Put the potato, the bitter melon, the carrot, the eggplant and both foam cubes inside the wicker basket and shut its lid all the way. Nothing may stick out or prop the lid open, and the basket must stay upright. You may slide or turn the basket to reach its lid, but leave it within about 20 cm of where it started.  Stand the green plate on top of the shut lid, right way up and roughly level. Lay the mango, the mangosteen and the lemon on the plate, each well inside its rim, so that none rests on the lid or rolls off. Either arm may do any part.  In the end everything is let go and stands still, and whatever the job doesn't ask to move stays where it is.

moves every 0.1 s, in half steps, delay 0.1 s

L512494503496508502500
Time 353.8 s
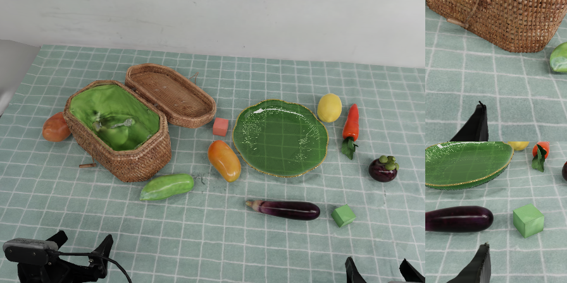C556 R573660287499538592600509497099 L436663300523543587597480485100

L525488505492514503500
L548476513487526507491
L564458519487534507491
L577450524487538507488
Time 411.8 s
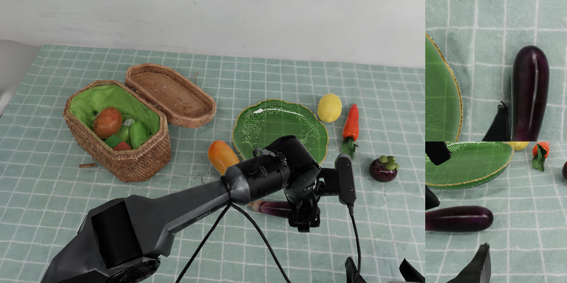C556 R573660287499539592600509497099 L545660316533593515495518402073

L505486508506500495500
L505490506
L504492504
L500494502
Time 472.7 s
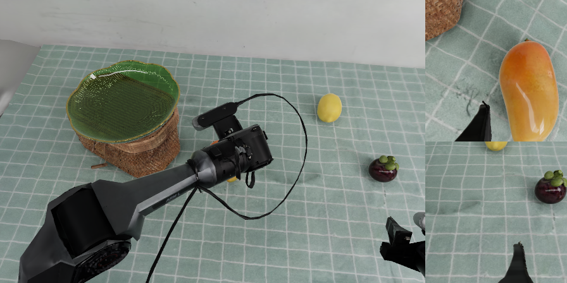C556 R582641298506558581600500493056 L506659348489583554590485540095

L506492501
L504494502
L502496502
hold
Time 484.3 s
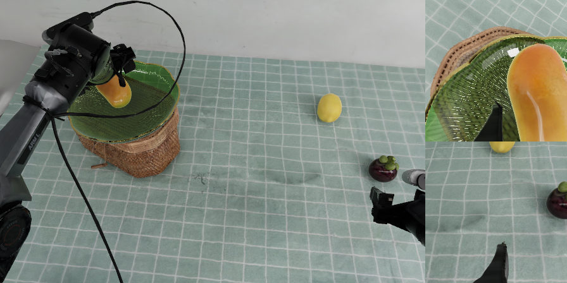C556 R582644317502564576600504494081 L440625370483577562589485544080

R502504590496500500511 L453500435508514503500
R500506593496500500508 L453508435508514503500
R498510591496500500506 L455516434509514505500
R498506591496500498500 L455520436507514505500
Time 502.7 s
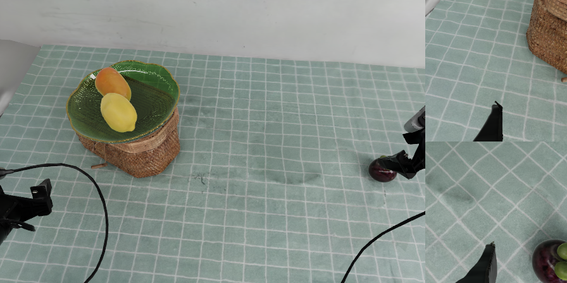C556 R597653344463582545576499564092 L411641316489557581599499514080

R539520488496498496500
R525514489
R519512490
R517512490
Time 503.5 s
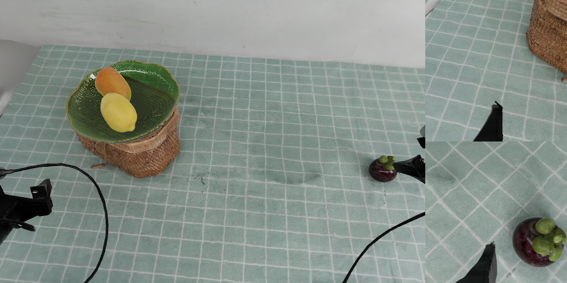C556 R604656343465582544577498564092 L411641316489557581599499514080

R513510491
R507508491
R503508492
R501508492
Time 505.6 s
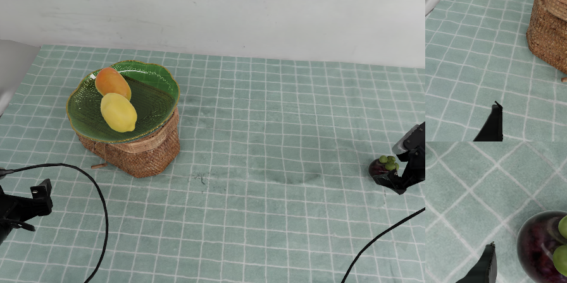C556 R603677347467584542576497565092 L411641316489557581599499514080

R493516513
R491516513
R491516511
R491518511502504498500
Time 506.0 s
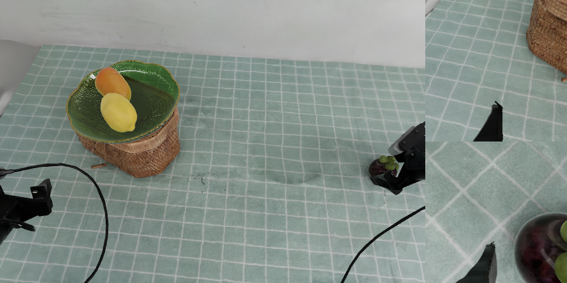C556 R602680348467584543576497564092 L411641316489557581599499514080

R493512509
R495508509502504500460
R495502507502502500460
R494502505502502500460
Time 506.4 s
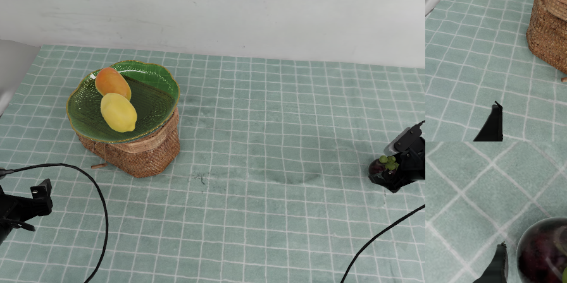C556 R602681349469585543577496564070 L411641316489557581599499514080

R496502504502502500460
R496500504502502500460
R496500502502502500460
R498500502500502500460
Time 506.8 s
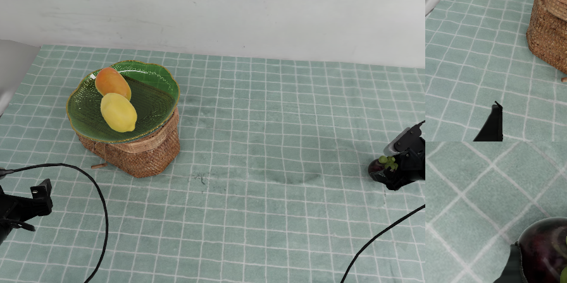C556 R601681349468584544577496563060 L411641316489557581599499514080

hold
hold
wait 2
R502476496
R503450492
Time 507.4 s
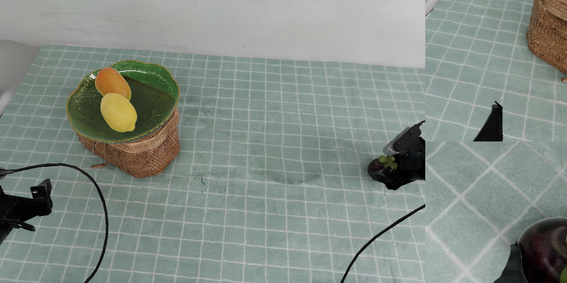C556 R601681349469584544578496563060 L411641316489557581599499514080

R487412491502498500490
R467378495
R450382501506496501490
R436398505506496503490
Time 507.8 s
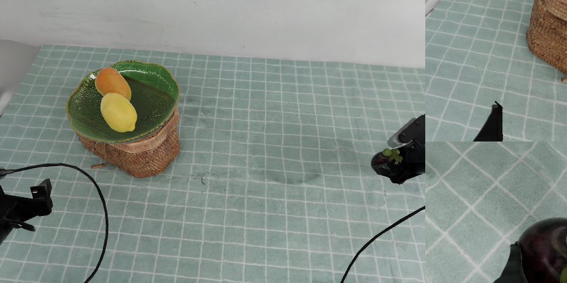C556 R599670348469584545577495563060 L411641316489557581599499514080

R432422507506496503490
R431432509506498503490
R429436514508498503490
R429438514510498503490
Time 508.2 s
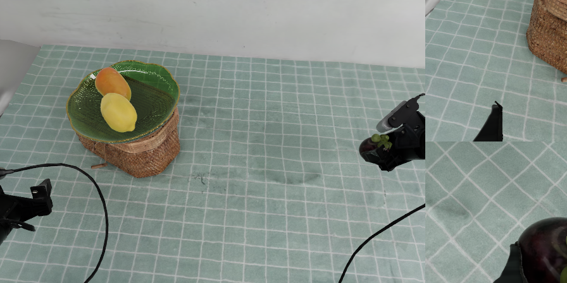C556 R587659350467582546576495564060 L411641316489557581599499514080

R429442516510498503490
R429444516510498501490
R429446518510500501490
R430444520512500501490
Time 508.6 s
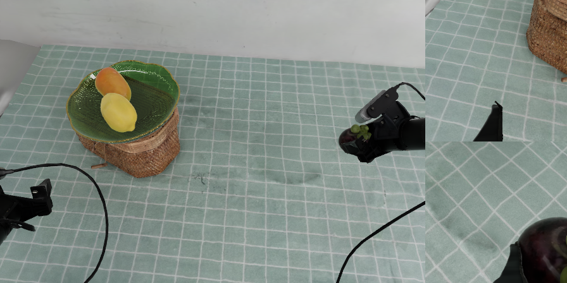C556 R572652352463580547574495567060 L411641316489557581599499514080

R430444522512500503490
R430444522514500502490
R430444522514500502490
R430446522514500500490
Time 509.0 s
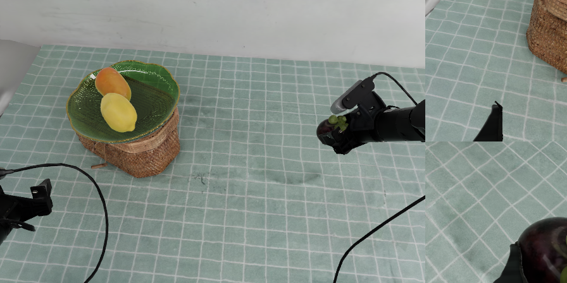C556 R558646354461577550573493567060 L411641316489557581599499514080

R428446522514500500490
R428446520514502502490
R428446520514502502490
R428444520515502504490
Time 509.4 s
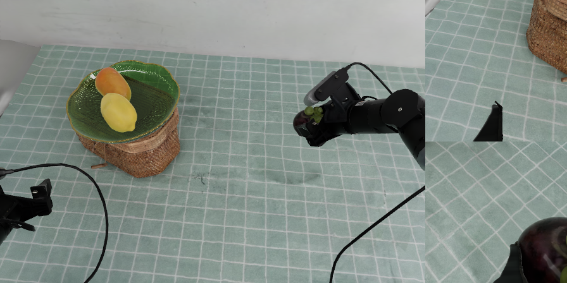C556 R545642356460575553573491568060 L411641316489557581599499514080

R428444520515500504490
R428448522515500504490
R428454522515500504490
R428460522512500503490
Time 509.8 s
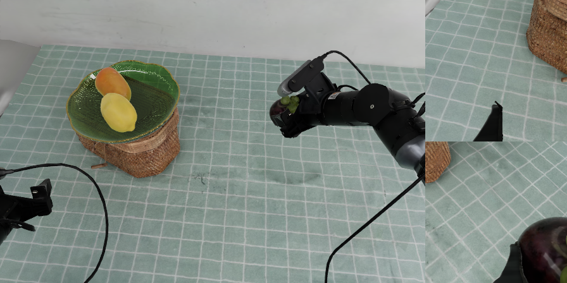C556 R532635358457571557572488569060 L411641316489557581599499514080

R428462522512502503490
R426462522513502505490
R426462522513502505490
R426460524515500504490
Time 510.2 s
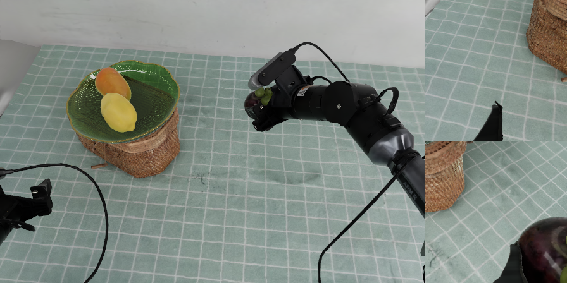C556 R518631360455567559571487569060 L411641316489557581599499514080

R426460522515500504490
R424460522515500504490
R424462522515500506490
R424462520515500506490
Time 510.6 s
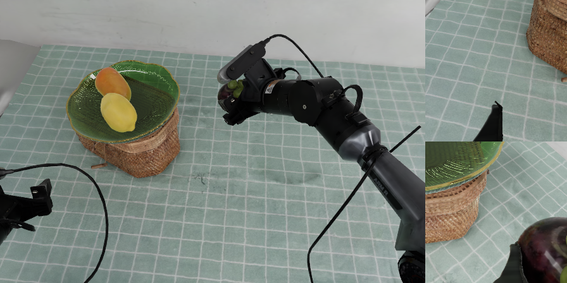C556 R504627362453563562570484569060 L411641316489557581599499514080

R424462520515502506490
R422462520515502506490
R422464520515502506490
R422468522515500506490
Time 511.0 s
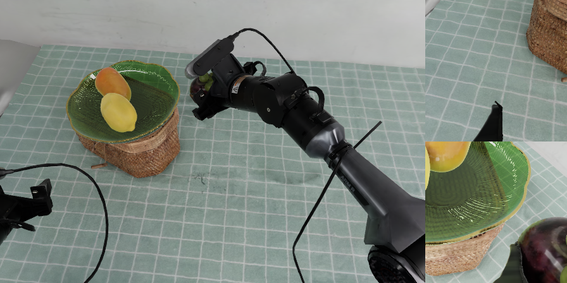C556 R490624364451558565570482569060 L411641316489557581599499514080

R422472520515500506490
R422476520515500506490
R424484520515502506490
R424492522515502504490
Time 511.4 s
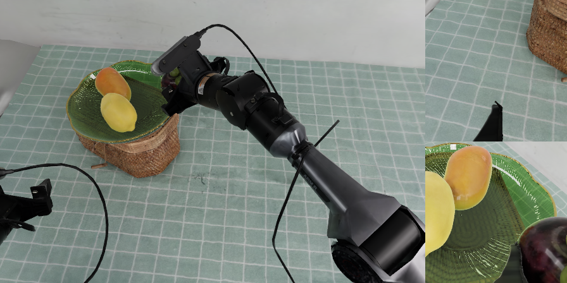C556 R478622366449553567570480569060 L411641316489557581599499514080

R430508524512502503490
R438518525510502503490
R464514520506502501490
R482520520
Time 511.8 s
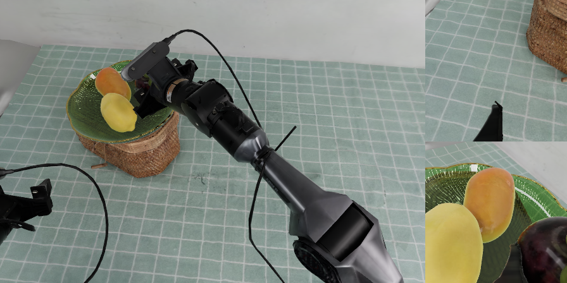C556 R464627369448549570570477568060 L411641316489557581599499514080

R492520519502504500490
R494518521502504500490
R496512521
R502508518502502500490
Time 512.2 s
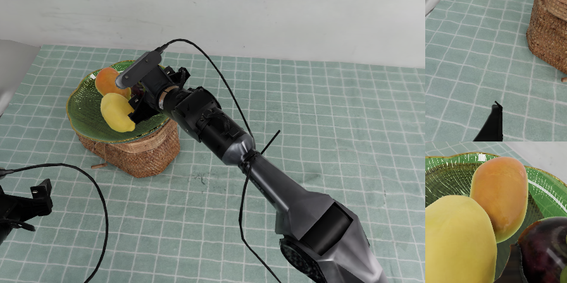C556 R461634371449551570570477568060 L411641316489557581599499514080

R506502517
R508498515502502500490
R507500513
R509500513
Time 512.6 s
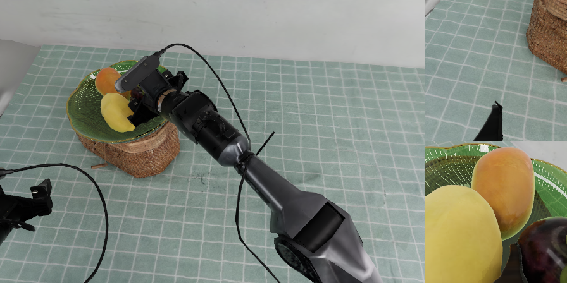C556 R461636372449551569570477568060 L411641316489557581599499514080

R510502515500502500490
R510502515
R510498515
R511492513
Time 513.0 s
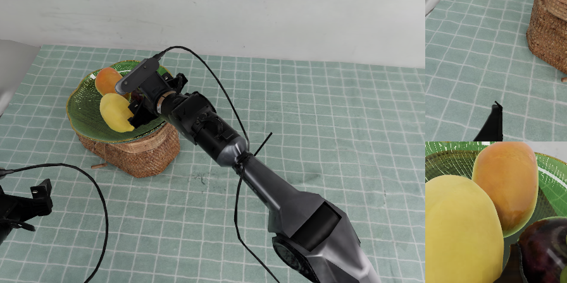C556 R460639372450552569569477568060 L411641316489557581599499514080

R511486511
R511484511
R513484511502502500520
R511488509502502500520
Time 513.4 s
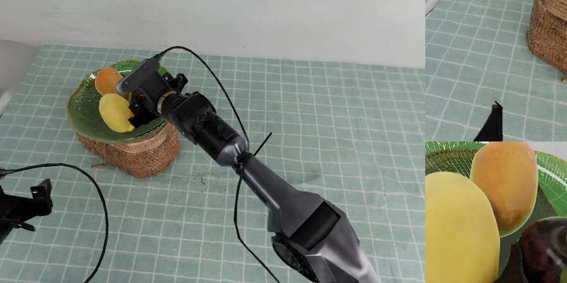C556 R461638373450552569570477568062 L411641316489557581599499514080

R509494505502502500517
hold
hold
R500496500
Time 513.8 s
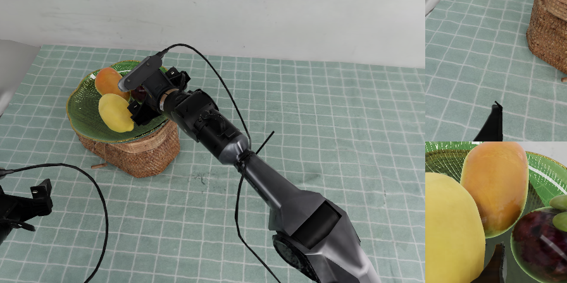C556 R462638373450552569570477568079 L411641316489557581599499514080

R500492500
R500492500
R500492500
R500492500
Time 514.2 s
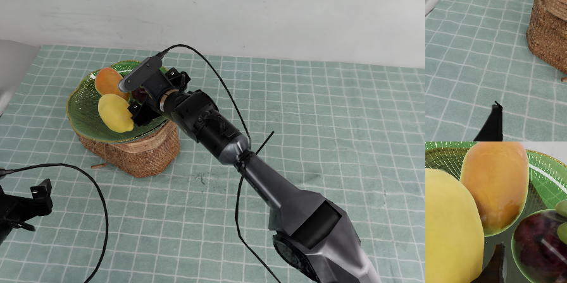C556 R462638373450552569570477568079 L411641316489557581599499514080

R498494500
hold
hold
R504480485
R509462473
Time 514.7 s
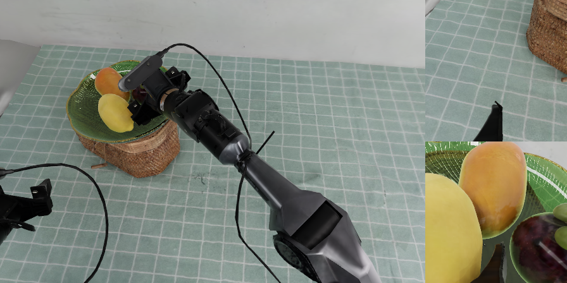C556 R462637373450552570570477567079 L411641316489557581599499514080

R522442457
R526432447
R534446440498500500500
R538460438
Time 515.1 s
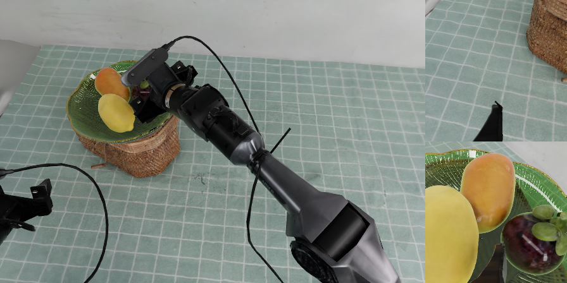C556 R467626366451551570571477567079 L411641316489557581599499514080

R544482437
R548494439
R550504438500500498505
R552508440500498498505
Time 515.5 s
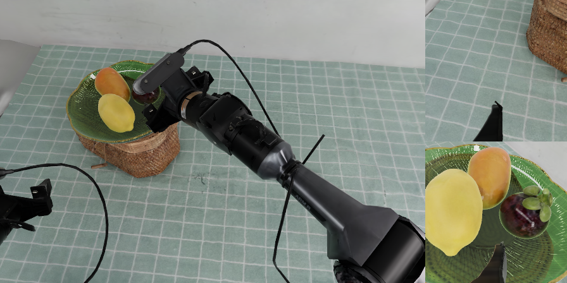C556 R476623356452552570571477566082 L411641316489557581599499514080

R552514440500498500507
R548516443500498500505
R534514460
R529512467500500500505
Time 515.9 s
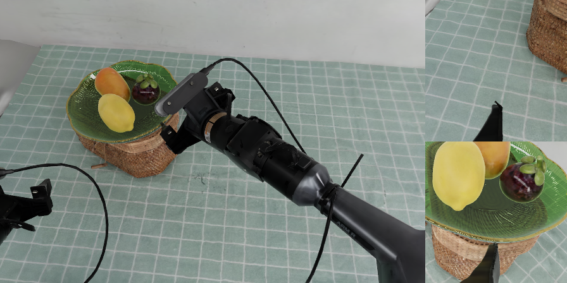C556 R484624348451552570571477567088 L411641316489557581599499514080

R527512469500500500505
R525514469
R521514474
R512510483
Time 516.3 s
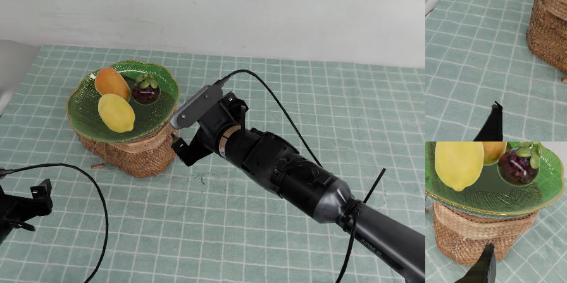C556 R490626342452552571571477566093 L411641316489557581599499514080

R508510485
R508510485
R510510485
R510510485
